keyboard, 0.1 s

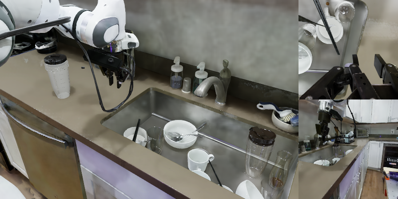R -136 461 854, -6 98 19, -90 -13 41, 32. Camera 623, 0 53 85, 100 0 0

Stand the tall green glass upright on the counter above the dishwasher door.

> d12 f7 s5 e1
